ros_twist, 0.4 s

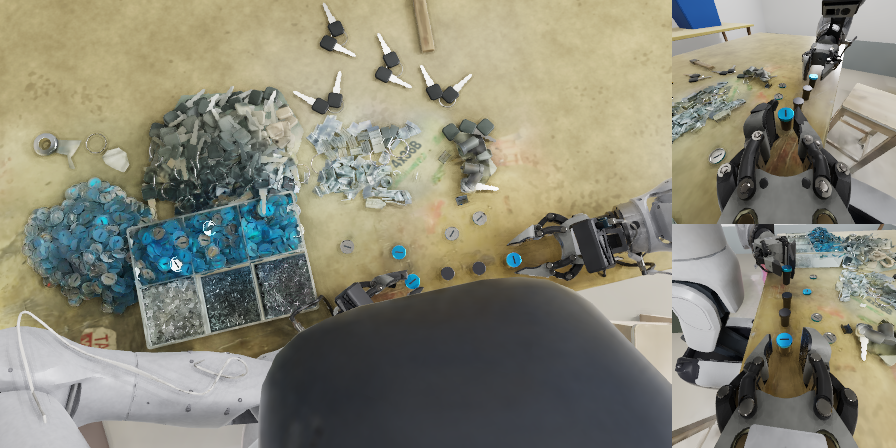R 239 -255 37, -6 97 -25, 100 6 0, 38. L 227 -86 57, 48 -87 -7, -88 -48 1, 19. Camera 187 30 920, 17 -3 -99, -18 -98 0

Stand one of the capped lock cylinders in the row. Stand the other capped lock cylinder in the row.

right_twist: {linear: {x: 0.000, y: 0.000, z: 0.000}, angular: {x: 0.00, y: 0.00, z: 0.00}}
right_gripper: {position: 0.038}
left_twist: {linear: {x: -0.002, y: 0.001, z: -0.030}, angular: {x: 0.00, y: 0.00, z: 0.00}}
left_gripper: {position: 0.000}
